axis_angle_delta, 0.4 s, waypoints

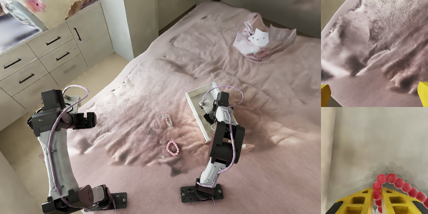R 385 -344 51, 38 5 -92, 47 -87 15, 8. L 280 281 306, 48 1 -88, 1 -100 -1, 94. Camera -117 -39 979, 54 -3 -84, -8 -100 -2

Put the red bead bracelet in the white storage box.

right position: 1.1 0.2 -0.9; rotation: 0.90 0.25 0.35 1.7; gripper: 0.4
left position: 0.0 0.0 0.0
